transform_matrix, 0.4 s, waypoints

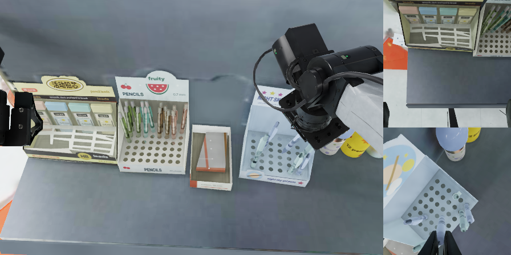R 355 -204 200, 36 -28 -89, -84 -51 -18, 8. L 276 287 324, 49 -2 -87, -1 -100 1, 98. Camera 10 16 706, 56 0 -83, 0 -100 0
right matrix: 0.403 -0.843 0.357 0.355 -0.816 -0.507 -0.278 -0.204 0.415 -0.179 -0.892 0.200; gripper: 0.008
left matrix: 0.874 -0.010 0.486 0.276 -0.002 -1.000 -0.016 0.287 0.486 0.013 -0.874 0.324; gripper: 0.098

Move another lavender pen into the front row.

right matrix: 0.621 -0.590 0.515 0.338 -0.567 -0.792 -0.223 -0.196 0.540 -0.154 -0.827 0.204; gripper: 0.000
left matrix: 0.873 -0.010 0.487 0.276 -0.002 -1.000 -0.016 0.287 0.487 0.013 -0.873 0.324
